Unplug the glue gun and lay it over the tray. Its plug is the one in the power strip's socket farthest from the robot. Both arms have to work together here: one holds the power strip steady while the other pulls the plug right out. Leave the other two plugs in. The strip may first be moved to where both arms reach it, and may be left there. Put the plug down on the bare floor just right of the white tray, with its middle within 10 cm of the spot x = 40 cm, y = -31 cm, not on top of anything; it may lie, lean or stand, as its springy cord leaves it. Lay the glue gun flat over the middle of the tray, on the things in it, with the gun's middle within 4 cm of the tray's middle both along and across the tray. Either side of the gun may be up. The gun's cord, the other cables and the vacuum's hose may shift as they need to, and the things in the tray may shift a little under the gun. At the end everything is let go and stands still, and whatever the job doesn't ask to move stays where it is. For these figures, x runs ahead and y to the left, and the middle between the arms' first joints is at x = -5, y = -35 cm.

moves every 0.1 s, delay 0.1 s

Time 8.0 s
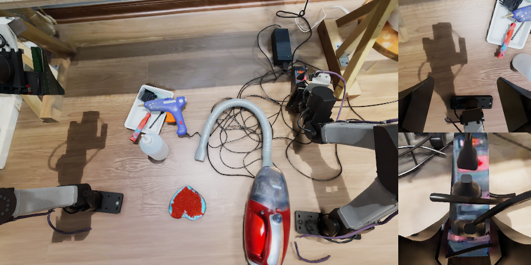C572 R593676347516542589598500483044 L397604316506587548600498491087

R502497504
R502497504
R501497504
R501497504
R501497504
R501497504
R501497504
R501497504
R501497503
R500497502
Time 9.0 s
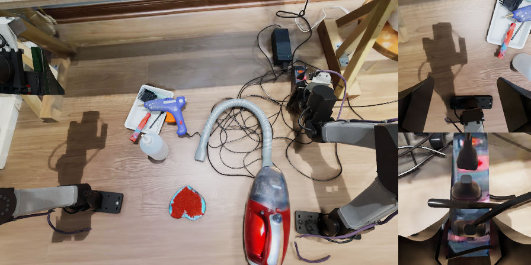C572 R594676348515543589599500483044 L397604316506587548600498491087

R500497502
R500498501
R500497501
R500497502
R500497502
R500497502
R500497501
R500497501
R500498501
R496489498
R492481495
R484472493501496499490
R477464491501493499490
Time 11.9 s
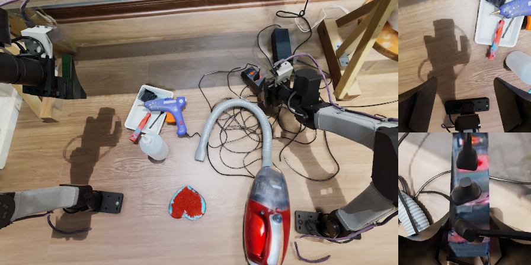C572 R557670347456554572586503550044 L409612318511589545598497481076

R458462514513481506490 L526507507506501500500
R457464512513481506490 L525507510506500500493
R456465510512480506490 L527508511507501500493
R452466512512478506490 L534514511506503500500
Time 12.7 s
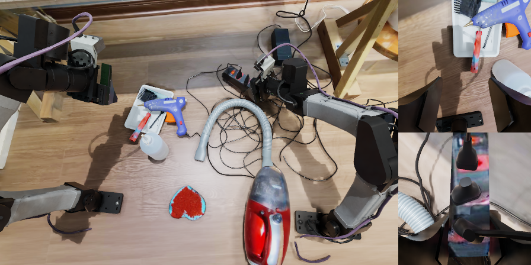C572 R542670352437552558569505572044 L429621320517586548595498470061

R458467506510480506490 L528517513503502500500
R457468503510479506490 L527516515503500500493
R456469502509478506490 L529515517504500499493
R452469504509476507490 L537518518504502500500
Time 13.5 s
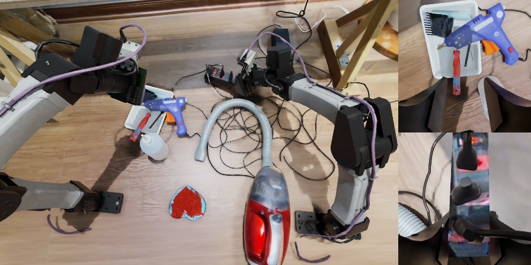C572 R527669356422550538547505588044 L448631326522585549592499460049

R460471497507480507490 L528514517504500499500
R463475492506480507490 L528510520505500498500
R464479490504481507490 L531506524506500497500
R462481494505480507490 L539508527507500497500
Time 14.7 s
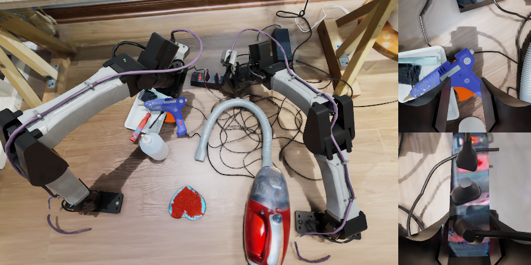C572 R515675360415548519524504597044 L476646340527582551589500454040

R477501490504492507490 L532504523506499497500
R479499489503492506490 L527504520505499498492
R480499488501493505490 L523501519505499498492
R481499487501493505490 L523500519506499497495
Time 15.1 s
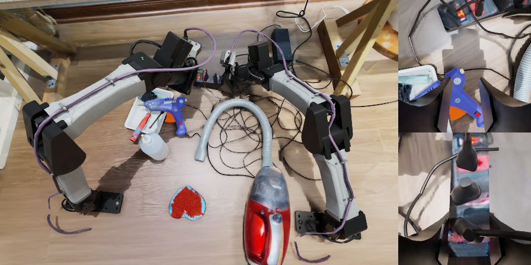C572 R514676361413546519522502597044 L484649345529580553588500452035

R482498487501493505490 L521501517505499498500
R482498487501493505490 L518501514504499498500
R482498487501493505490 L517500513504499498500
R482499487501493505490 L514500511504498499500
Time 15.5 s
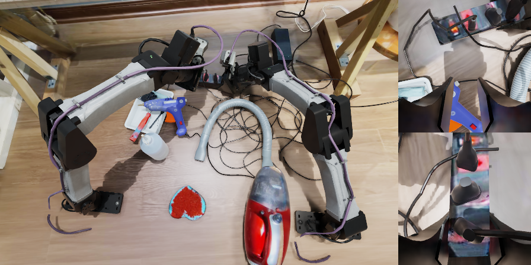C572 R514676361413546519522502597044 L489650348530578554588500452033

R482498487501493505490 L514500511504498499500
R483498487500493505490 L514500511504499499500
R485499487499494504490 L513501511503499498500
R487498488499494504490 L510500510503498499500
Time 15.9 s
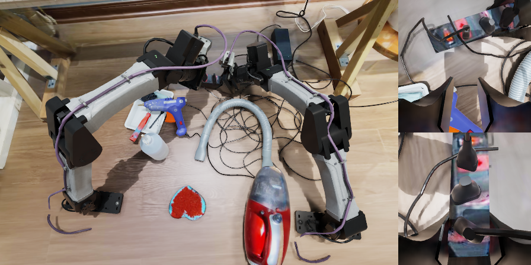C572 R513676360413545519521501598044 L492651350530578555587500451033

R487498488499494504490 L508499508503498499500
R487499488499494504490 L507499506503498499500
R487499488499494504490 L506499505502499499500
R487499488499495504490 L506499505
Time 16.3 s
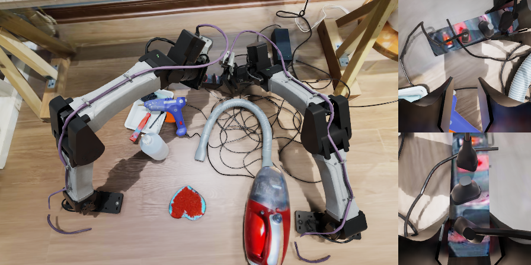C572 R513676360413545519521501598044 L493651351530577556587500452033

R487498488499495503490 L506499505502498499500
R487499488499495503490 L506499505502499499500
R487499488499495503490 L506499506502499499500
R487498488499495503490 L506499506502499499500
R487498488499495503490 L506499505502499499500
R487499488499495503490 L505500505
R487498488499495503490 L505500505
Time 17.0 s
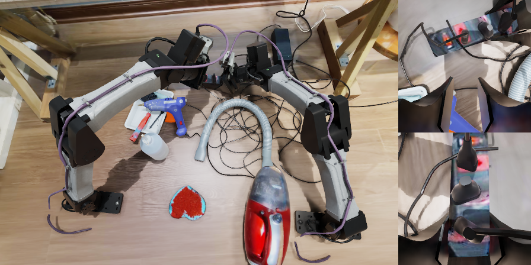C572 R513676360413545518521501598044 L493651351531577556587500452033

R487499488499495503490 L505500505
R487499488499495503490 L505500505
R494499494500497502490 L508509513
R500500500500500500490 L510518520501499500500
L511527526500499500500
L509528526499499501500
L506519521
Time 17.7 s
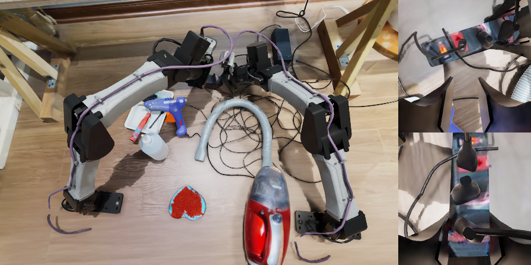C572 R513676360413545518521501598044 L497657355530578555587500452033

L503512520
L500509517
L500511516
L497514512
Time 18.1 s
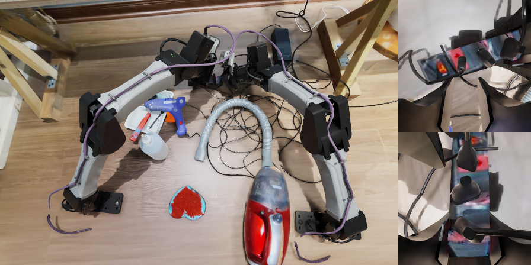C572 R513676360413545518521501598044 L500660360531576557588500453033

L496515509497500503500
L496514509497500503500
L497513509497500502500
L496514508498500502500
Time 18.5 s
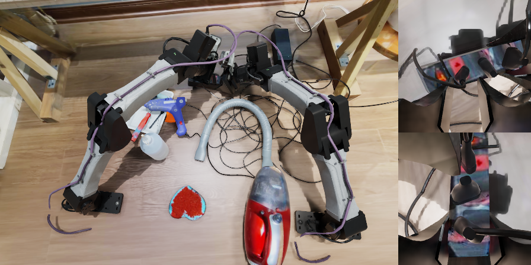C572 R513676360413545518521501598044 L501662363530576557588500453033

L497514509
L497513508
L497511506
L495509503
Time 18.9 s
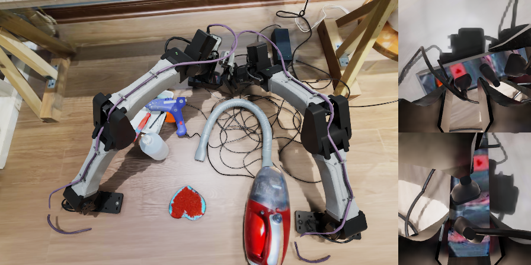C572 R513676360413545518521501598044 L501664365530577557589500454033

L495507502
L495507502
L495507502
L496507502
L495507502
L495507502
L495507502
L495507502
L495507502
L496506502
L497505501
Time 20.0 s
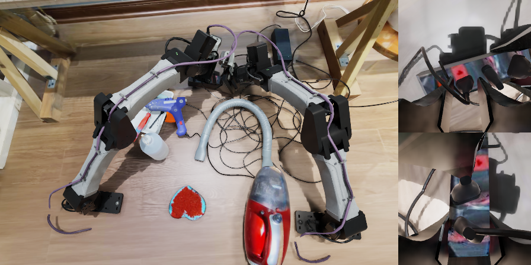C572 R513676360413545518521501598044 L501665366529577557589501454033

L498502499
L498502498
L498502498
L498502498
L498502498
L498502498
L498502498
L498502498
L498502498
L498501499
L498502499498501501468
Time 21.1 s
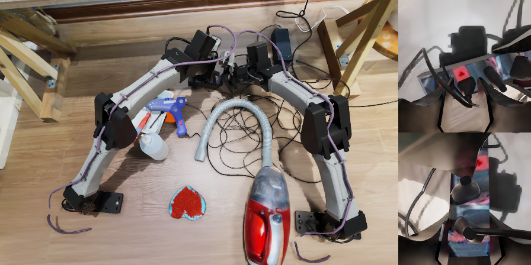C572 R513676360413545518521501598044 L501666366529577557588501453033

L498501499499501500468
L497501500499500501477
L497501500500500501477
L497501500500500501477
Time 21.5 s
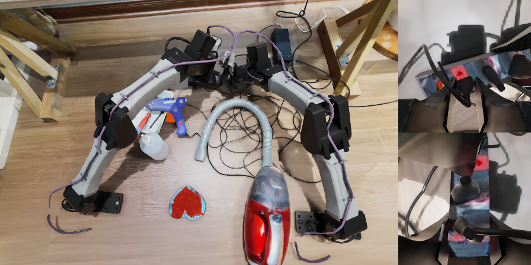C572 R513676360413545518521501598044 L501666365530578555588500452024

L497501500
L497501500
L497501500
L497501500
L497501500
L497501500
L497501500
L497501500
L497501500
L497501500
L497501500
L497501500
L497501500
R522560473481505486490 L510442517514499489490
R544620445462510471490 L523382534529498476490
R555641427454512465490 L525318539543497465490
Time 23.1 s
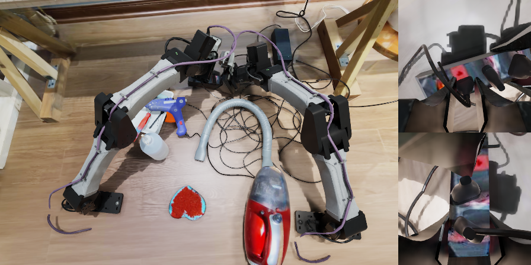C572 R513676360413545518521501598044 L501666365530577556588500452024

R566659411448513459490 L527253543557496453490
R566657411448512459490 L526256543556496453490
R565654412449512460490 L526260542556496454490
R564653410449511461490 L522286535550496458490
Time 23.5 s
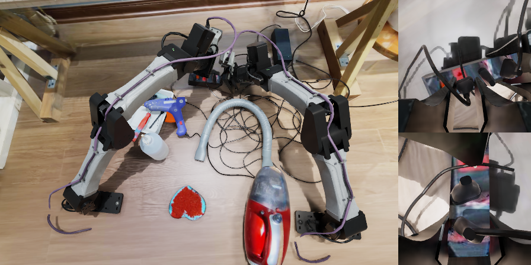C572 R513676361413545520522501597044 L504648371539564566588497452024

R549626431459509469490 L504442506513498488490
R535599452468507477490 L501577495486499512490
R515545476486502490490 L497597488480500516490
R496492500502497502490 L494598484478500517490
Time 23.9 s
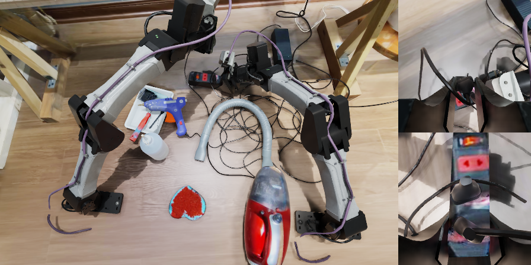C572 R513676361413545520522501597044 L506631375544551574587493452024

R497495499502498502490 L495567485485500512490
R499499498 L499530489492500506490
R499500498 L504504495
R499500498 L507494499
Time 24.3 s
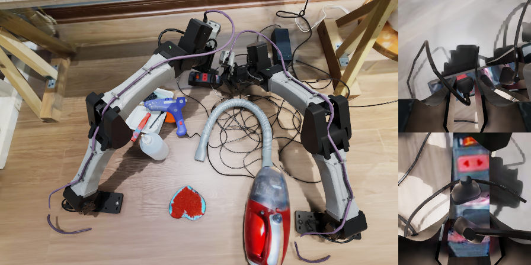C572 R513676361413545519522501598044 L502654371536568564588498453024

R499500498 L508493500
R499500498 L509493500502500497490
R499500498 L509493501502500497490
R499500498 L509493501502500497490
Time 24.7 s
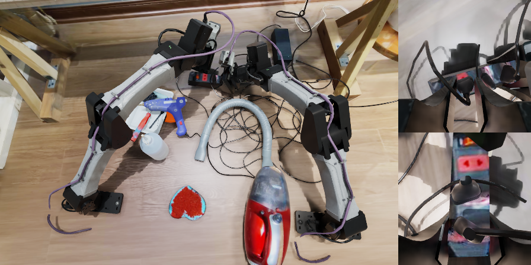C572 R513676361413545519522501598044 L502654370535569563588499453024

R499500498 L509493501502500497490
R499500498 L509493501502500497490
R499500498 L509493501502500497490
R499500498 L509493501502500497490
L509493501502500497490
L507494501502500497490
L505498501
L504500500
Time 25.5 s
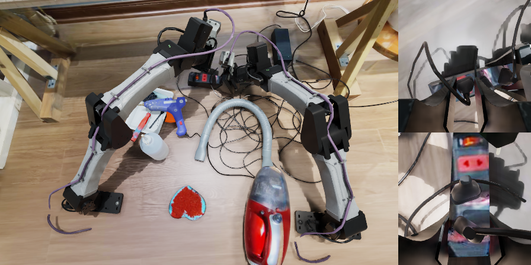C572 R512676360412544519521501598044 L503652371536568564588498453024

L504500500
L504500500
L504500500
L504500500
L504500500
L504500500
L504500500
L503500500
L503501499
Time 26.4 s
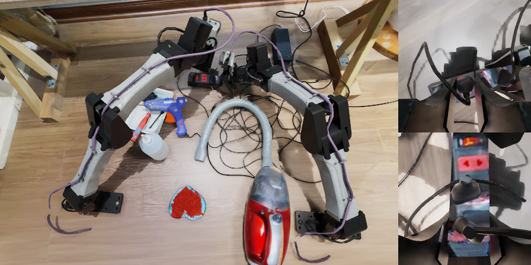C572 R512676360412544518521500598044 L503652371536567565588498453024

L502502499
L501503498
L501503498
R508495503499503500490 L498506484496502503490
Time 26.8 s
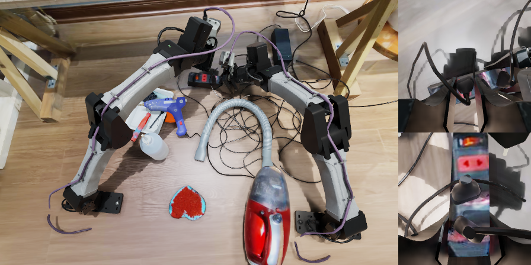C572 R512676360412544518521500598044 L503651372537566565588497453024

R515490507499505501490 L494509469493503505490
R522486510499508501490 L490510457491505508490
R527482512498510501490 L490492452492506506490
R531482515498512501490 L491482454494506504490
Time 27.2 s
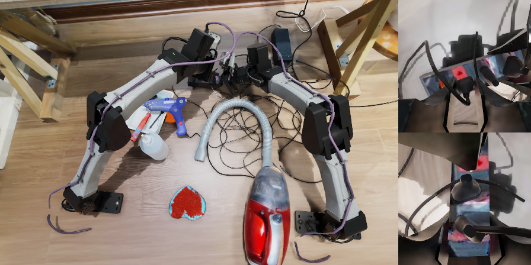C572 R513676360412543519521500598044 L501661364533574559587500451024

R536482519498514502490 L489487456493506504490
R540486524499516501490 L489496463494505504490
R543489527499518501490 L490502470495504503490
R543493528500519500490 L493506479497503501490
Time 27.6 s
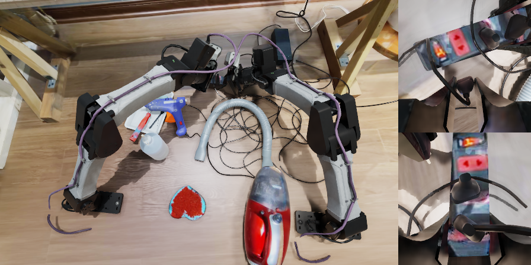C572 R517676360412542522525502597044 L499664353530580552585502448024

R541496528500519499490 L497503486500503498490
R539498527499519499490 L500497492502502497490
R535498524498517498490 L502487495502502496490
R533498522498516498490 L503484496503502496490
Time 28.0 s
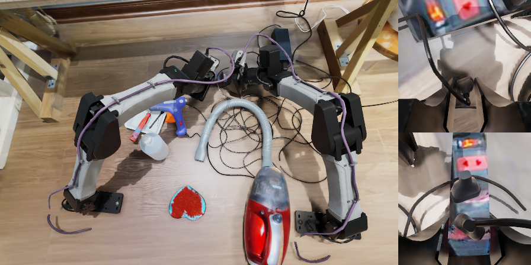C572 R521676362412539528530501595044 L496673349528582549585503447024

R532498521497515497490 L502486495502502496490
R531498521497514497490 L500490493501502497490
R531498520497514496490 L500490492501502498490
R531498520497514496490 L500490492501502498490
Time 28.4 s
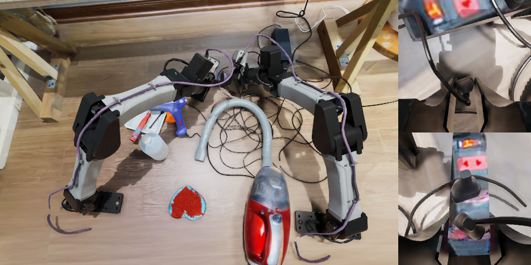C572 R521676363412538529532501595044 L497674350529581551585502447024

R530498520497514496490 L500491492500502498490
R530498520497514496490 L499490493
R530498520497514496490 L499488493
R530498520497514496490 L498488493
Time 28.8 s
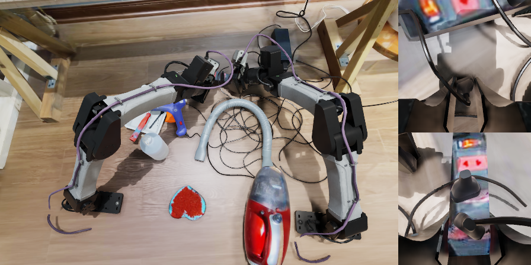C572 R521676363412538529532501595044 L497676349530580551585502447024

R530498520497514496490 L498488492
R529498519498513496490 L497488492
R523498515498511497490 L497488491
R514498510499508497490 L497488491
